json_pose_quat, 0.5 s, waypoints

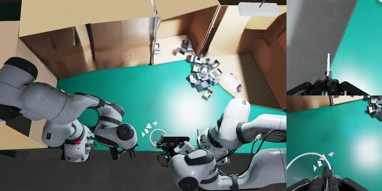R -48 -98 217, 66 13 -74, 6 -99 -12, 7. L -89 89 123, 0 0 -100, 93 38 0, 3. Camera -300 29 1284, 42 -1 -91, 2 -100 1
{"right": {"position": [-0.048, -0.098, 0.217], "rotation": [0.068, -0.933, -0.006, -0.354], "gripper": 0.007}, "left": {"position": [-0.089, 0.089, 0.123], "rotation": [0.002, 0.559, 0.829, -0.001], "gripper": 0.003}}

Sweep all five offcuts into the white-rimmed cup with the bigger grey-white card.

{"right": {"position": [-0.157, -0.118, 0.153], "rotation": [0.062, -0.931, -0.014, -0.358], "gripper": 0.000}, "left": {"gripper": 0.000}}
